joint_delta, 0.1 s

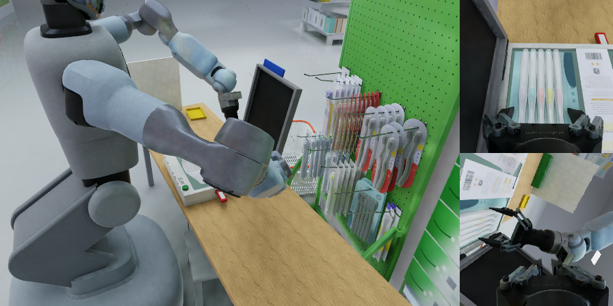R joints 20 31 -90 97 -55 6 45, 452 -37 667, 26 96 -8, -42 19 89, 15. L joints 145 55 -80 -79 -59 5 40, 499 71 501, -4 -53 -85, -100 6 1, 86. Camera -36 -909 1229, 38 75 -54, 89 -45 0

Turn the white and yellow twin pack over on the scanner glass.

R500500500500500500500501 L470485498479497515515501
